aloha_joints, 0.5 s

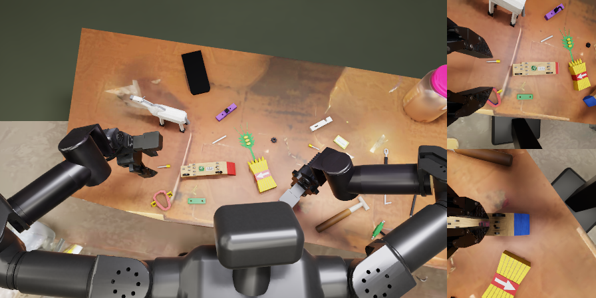R joints -99 -58 136 -130 8 28 52, 293 -220 56, 0 0 -100, 71 71 0, 14. L joints -95 84 -106 -128 27 36 -56, 352 270 180, 2 -34 -94, -100 -3 -1, 54. Camera 13 58 1315, 32 -1 -95, -1 -100 1
[-1.659, 1.466, -1.844, -2.228, 0.472, 0.632, -0.970, 0.52, -1.723, -1.011, 2.377, -2.271, 0.145, 0.493, 0.902, 0.13]

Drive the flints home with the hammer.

[-1.659, 1.466, -1.844, -2.228, 0.472, 0.632, -0.970, 0.53, -1.803, -1.067, 2.369, -2.340, 0.135, 0.488, 0.970, 0.35]
